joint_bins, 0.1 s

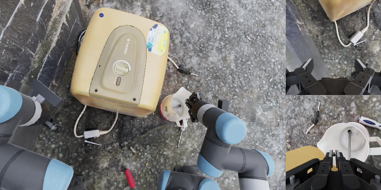R joints -193 -120 134 -128 -86 77, 381 -238 267, 41 -2 -91, -91 -3 -41, 6. L joints -204 -116 116 -90 -90 17, 332 308 315, 0 1 -100, -65 -76 0, 85. Camera 271 87 957, 20 -17 -96, -4 -99 17

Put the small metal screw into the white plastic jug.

128 141 135 108 129 126 1 128 128 128 128 128 128 255
